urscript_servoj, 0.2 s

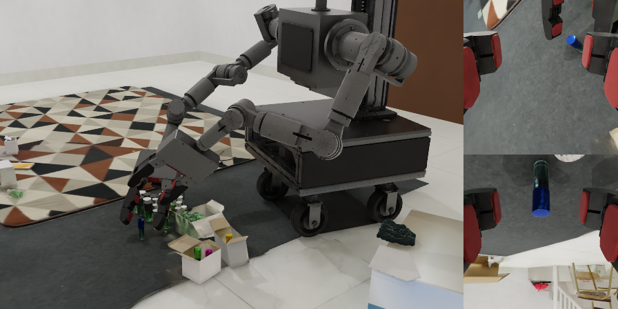R joints 156 -110 87 -6 44 -27 -69, 676 -26 67, 45 58 -68, -79 61 0, 106. L joints -117 -86 134 -84 -28 53 63, 657 53 227, 47 -57 -67, -77 10 -63, 106. Camera 941 1679 947, -32 -88 -34, -94 34 0
servoj([2.7150, -1.9250, 1.5270, -0.1011, 0.7718, -0.4741, -1.2018]) # right
rq_move(0) # right
servoj([-2.0485, -1.4944, 2.3434, -1.4709, -0.4836, 0.9289, 1.0964]) # left
rq_move(0) # left

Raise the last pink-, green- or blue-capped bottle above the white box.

servoj([2.7461, -1.9077, 1.8223, -0.1253, 0.4537, -0.4699, -1.1696]) # right
servoj([-2.0457, -1.4878, 2.3410, -1.4700, -0.4896, 0.9233, 1.1052]) # left
rq_move(1) # left
